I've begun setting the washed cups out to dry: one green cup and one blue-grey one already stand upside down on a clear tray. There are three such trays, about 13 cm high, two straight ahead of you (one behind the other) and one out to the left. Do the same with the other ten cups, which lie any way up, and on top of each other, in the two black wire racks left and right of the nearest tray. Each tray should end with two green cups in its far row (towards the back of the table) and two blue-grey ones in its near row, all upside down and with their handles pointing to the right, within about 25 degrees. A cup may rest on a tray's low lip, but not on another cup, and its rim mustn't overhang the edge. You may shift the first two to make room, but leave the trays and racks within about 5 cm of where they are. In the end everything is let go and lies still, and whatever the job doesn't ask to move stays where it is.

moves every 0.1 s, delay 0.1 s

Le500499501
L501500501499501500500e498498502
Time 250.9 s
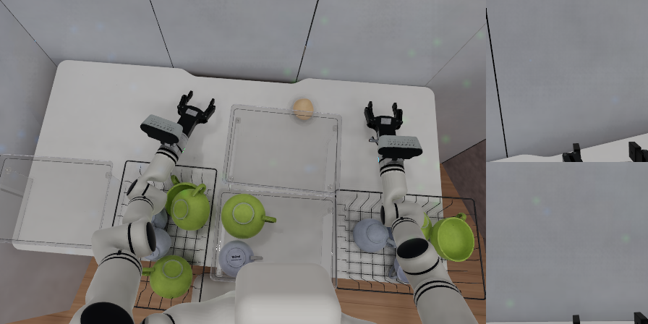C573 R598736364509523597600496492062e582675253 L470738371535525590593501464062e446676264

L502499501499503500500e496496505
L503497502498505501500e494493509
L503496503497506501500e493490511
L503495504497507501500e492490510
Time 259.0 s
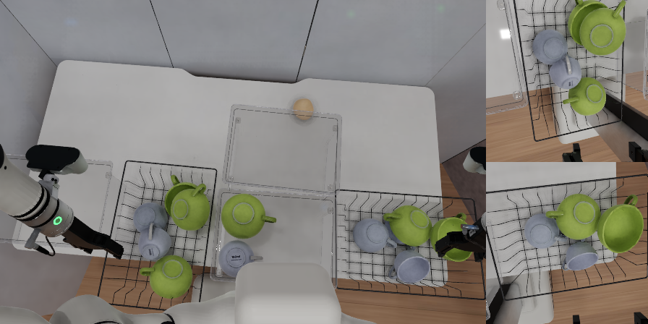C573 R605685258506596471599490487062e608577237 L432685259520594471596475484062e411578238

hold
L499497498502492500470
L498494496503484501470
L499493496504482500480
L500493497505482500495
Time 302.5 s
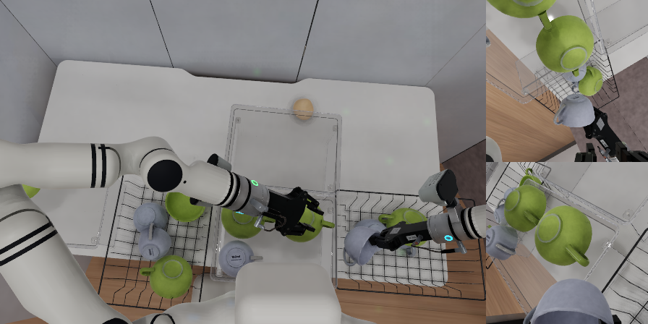C573 R571714268438578492562555556007e630616235 L533675274578560484546461580030e421603277

R476491508501497510494 L482496503501502491500
R484494504500498506494 L489498502500500495500
R487494504500499505494 L490499501500501496500
R487494505501499506494 L490498500502503495500
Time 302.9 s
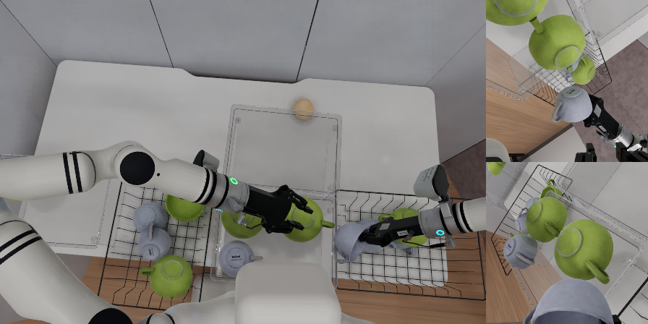C573 R565712269432573490556560557007e630620237 L529674274583553483545456578030e412611273

R487494505501498505494 L491500501500502495500
R489495503500499504494 L493500500500501496500
R491495504501499504494 L494500500500501497500
R491495504501499504494 L495499500501502497500
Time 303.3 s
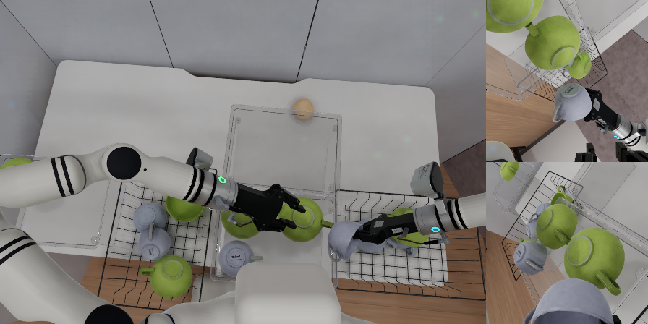C573 R561710271428569490551563559007e630622238 L525673275586548481544451575030e407617270

R491496503500499504494 L495499500501502497500
R491495503500499504494 L494499500500501497500
R493496503 L496500500
R496497502
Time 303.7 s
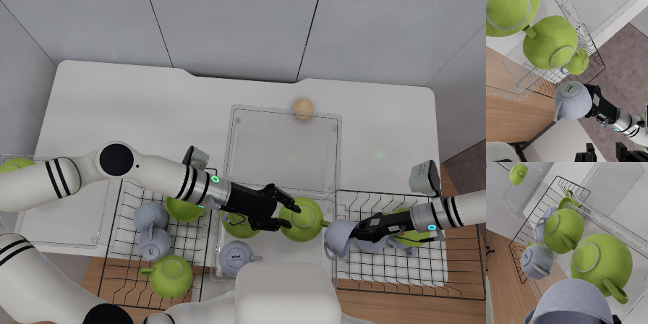C573 R558710271425565489548565559007e630625239 L523673275587545480544448573030e405620268

R498497502
R498497502
R498497502
R499497502
R499497502
R498497502
R498497502
R484492506502499507494 L491500500503504494500
R470487510502497513494 L482501501506507488500
R473489507501497511494 L483503502502504491500
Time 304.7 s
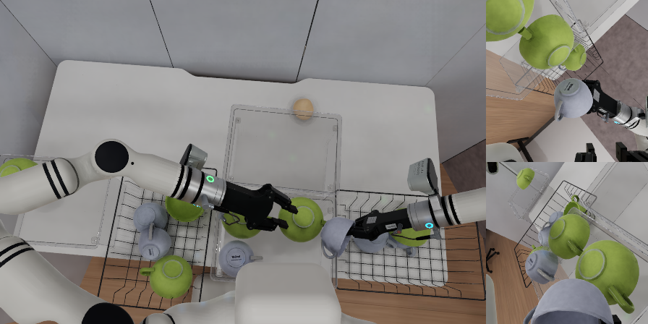C573 R555708273422561489543567561007e629627240 L521673275589540477544442568030e404624266

R473490507502497511494 L483505501502505491500
R468487510502497514494 L479505501505508487500
R463485511502497516494 L478508501504508486500
R466486509502498515494 L482508501503507488500
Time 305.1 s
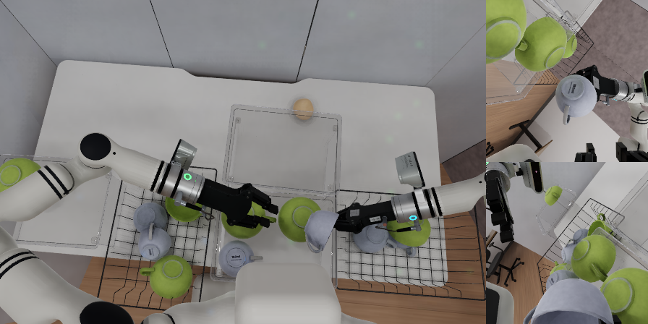C573 R544704276413547487529571564007e626636245 L512675275591527470540430559030e402636262

R471488507502498512494 L486506500502505491500
R477490506502498509494 L489505500502504493500
R481490506501499508494 L491505500502503494500
R485492505501499507494 L494504501501503496500
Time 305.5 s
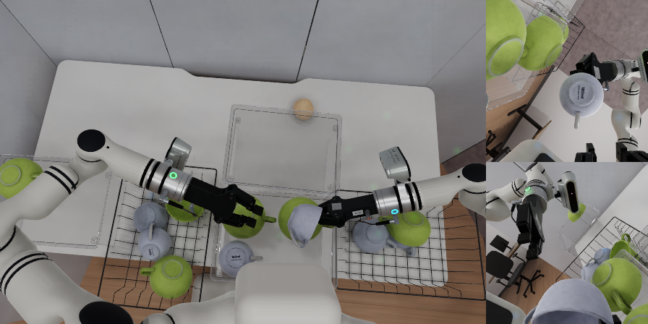C573 R534701279407534486517573567007e622644248 L507677275592517464535422552030e404645262

R487493504501499506494 L495503500501503497500
R489493503501499505494 L496502500502502497500
R491493503501499504494 L497502499501502498500
R491493503501500504494 L497502499501502498500
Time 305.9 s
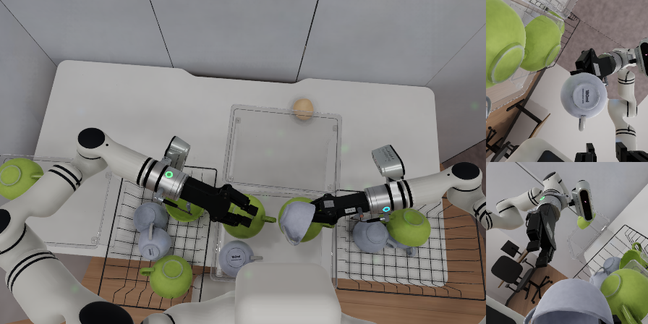C573 R529699280405528485511573568007e619648250 L504678275591513461532419549030e406648263

R491493504501500504494 L497503500501502498500
R492494503501500504494 L497503500501502498500
R495495503 L498502499
R497496502
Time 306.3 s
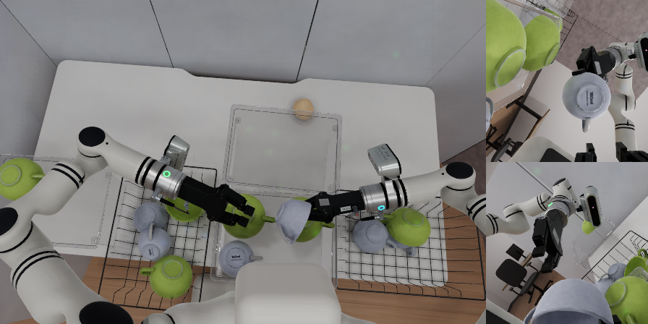C573 R527698281404524485508573568007e617650251 L503679275591511459531418548030e408650263

R498496502
R498496501
R499496501
R499496501
R499496501
R499496501
R499496501
R499496502 L513504494502500498500
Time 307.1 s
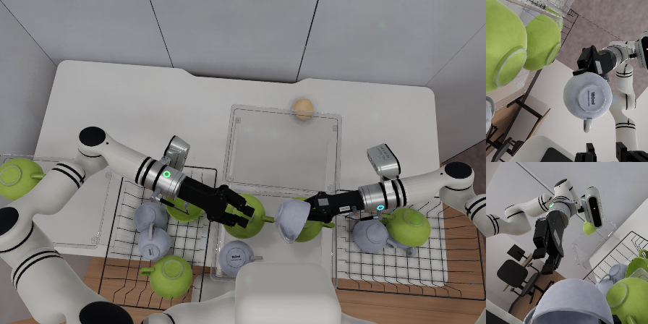C573 R526698281404524485508573568007e617650251 L503679275591511459531418547030e408650263

R500498502 L525509488504501497500
R500498501 L527510486503501497500
R499497501 L516505492
R499497501 L514503493
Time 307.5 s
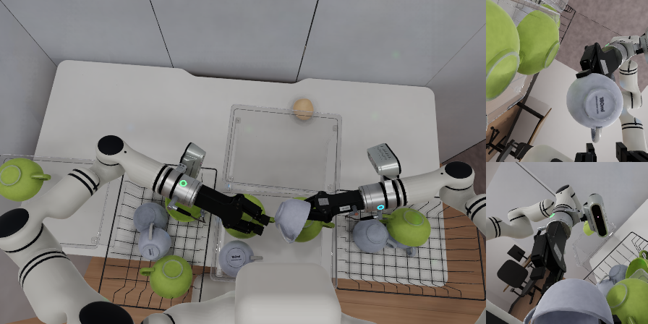C573 R526698281404524485508573568007e617650251 L511682271590510459529415543030e410654263

R499498501 L515503493501500499500
R500498501 L515502492
R500498501 L512501495
R500498501 L510501496
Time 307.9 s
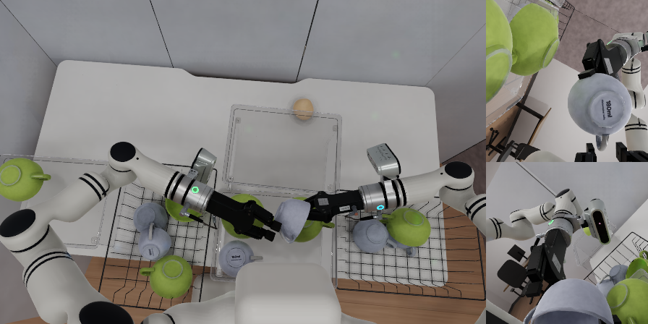C573 R526698281404524485507572568007e617650251 L517683268591509459528414542030e411656263

R499498501 L507501497
R499498501 L506500497
R499498501 L507500497
R500498501 L507500496
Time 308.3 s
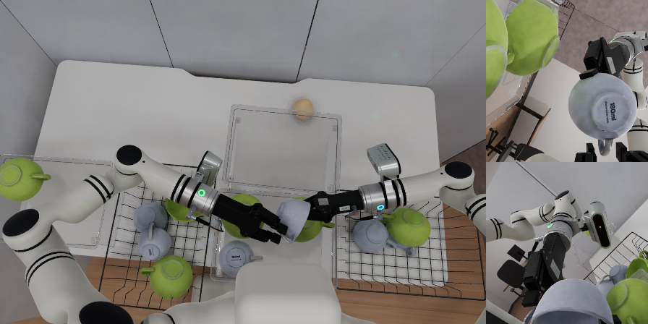C573 R526698281404524485508572569007e617650251 L520684267591509459528414542030e412656263

R500498501 L507500496
R499498501 L505500498
R499497501 L502500499500500500469
R499497501 L501500500500500500469
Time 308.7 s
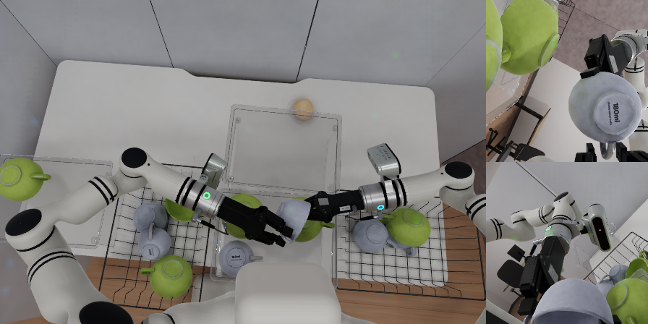C573 R526698281404524485508572569007e617650251 L522684266591509459528414542019e413657264

R499498501 L500500500500500500481
R499497501 L500501500500500500493
R499497501 L500501500500500500493
R499497501 L500501500500500501493
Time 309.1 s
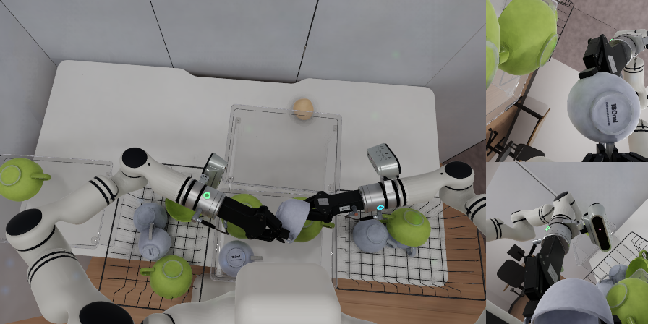C573 R526698281404524485508572569007e617650251 L522684266591509459528414542008e413657264

R499497501
R499497501
R499497501
R499497501
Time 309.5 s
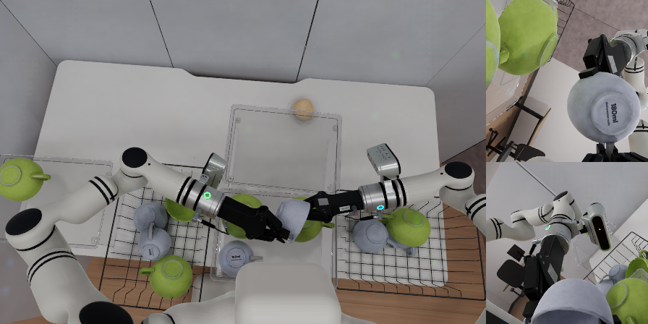C573 R526698281404524485508572569007e617650251 L522684266591509459528414542008e413657264

R499497501
R500498501
R500498501
R499498501
R499498500500500500520
R499498500500500500520
R500500500500500500516
R502505499 L500497501
R502505499 L500497501
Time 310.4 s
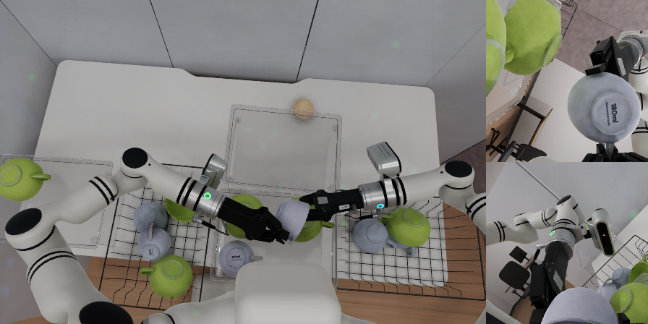C573 R526696281404523485507572569027e617650251 L522684266590510458529414542008e413657264

R502505499
R502505499
R517502501
R531498504498500498500
R536495507
R525498506494501494493 L499502504499499504493
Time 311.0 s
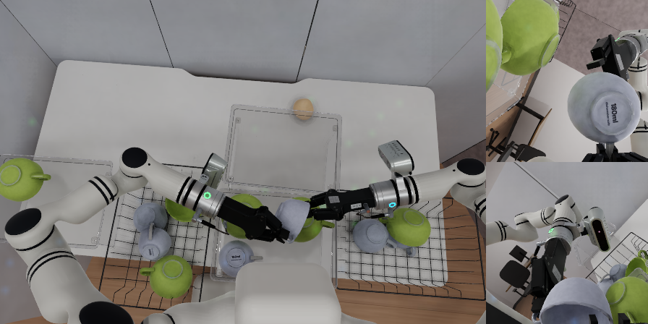C573 R535695282404524485507574567027e618647252 L522684266590510459529414542008e412656264

R517503504488502490493 L499504508497499509493
R513504503487502489495 L499504510498499511493
R512505503487502488500 L499503510498499511493
R511505503486502488500 L498504510498498511493
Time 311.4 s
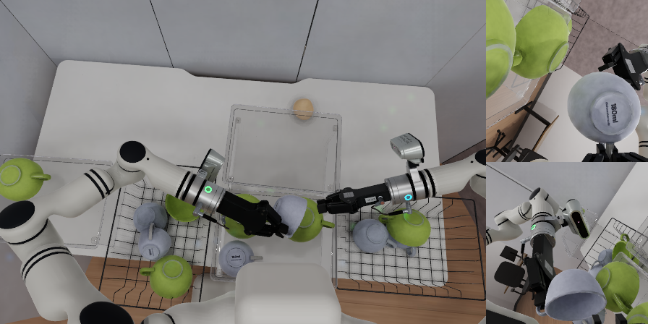C573 R541696284408534482521584550020e619642254 L521685270589521460539421547008e411650267

R511505503487502488500 L499505510498498511493
R512506503487503488500 L499505509498498511493
R512506503487503488500 L498504510499498511493
R512506504488504487500 L498504510499498511493
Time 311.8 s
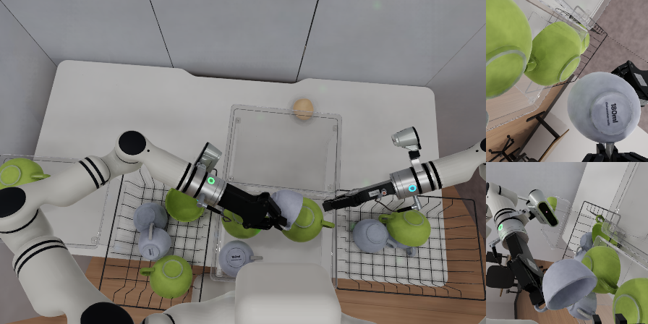C573 R544698284413543478535588532020e618636257 L521687273587531462548429552008e411643271

R511505504488504487500 L499505510499498511493
R512505503488504488500 L499505510499498511493
R511505503489504488500 L498504511499498511493
R511505503489505487500 L498504511499497511493
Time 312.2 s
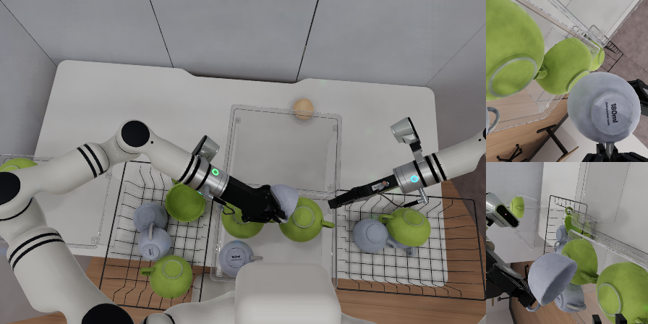C573 R548700285419553474552585512020e617631260 L520689277582544464557440556008e413635275

R512505504489505487500 L499504511499497511493
R512505503489506487500 L499504511499497511493
R511505503490506487500 L499504511499497511493
R511505503491506487500 L498504512500496511493
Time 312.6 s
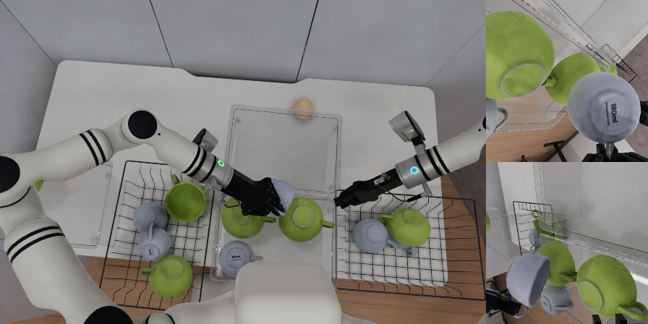C573 R553702286428562471567574492020e614626263 L519691281576555466563452561008e416626279

R511505504491507487500 L499504512500496511493
R511505503491507487500 L499503511500496510493
R512505503491507486500 L499503512500496510493
R512505504491507486500 L498504513500496511493
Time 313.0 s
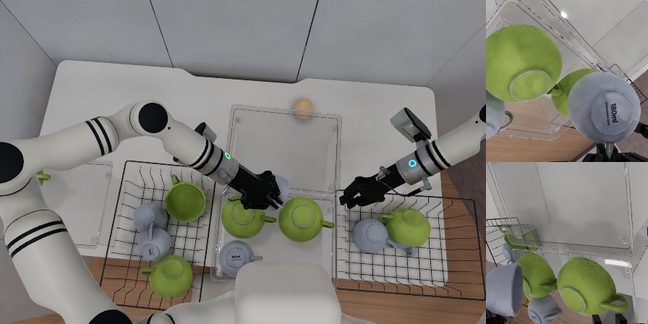C573 R558704287438571468578555471020e611621266 L518693285568567470565465567008e421618282

R511505505492508486500 L499504512501496510493
R510505503492508486500 L499503512501495510493
R511504503493508487500 L499503512500495510493
R511505504493508487500 L499503512501495510493
